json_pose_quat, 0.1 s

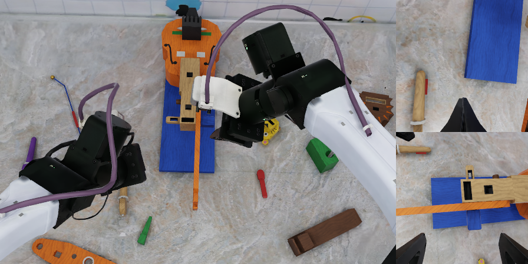R 379 -41 174, 22 52 -82, 98 -10 19, 65. L 321 114 102, 50 -27 -82, 11 -92 38, 0. Camera 1 8 841, 47 -2 -88, 1 -100 2
{"right": {"position": [0.379, -0.041, 0.174], "rotation": [0.119, -0.690, -0.660, -0.271], "gripper": 0.065}, "left": {"position": [0.321, 0.114, 0.102], "rotation": [0.171, 0.948, 0.103, 0.248], "gripper": 0.000}}

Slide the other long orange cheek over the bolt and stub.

{"right": {"position": [0.307, -0.004, 0.196], "rotation": [0.185, -0.702, -0.601, -0.335], "gripper": 0.066}, "left": {"position": [0.314, 0.117, 0.105], "rotation": [0.172, 0.948, 0.101, 0.246]}}
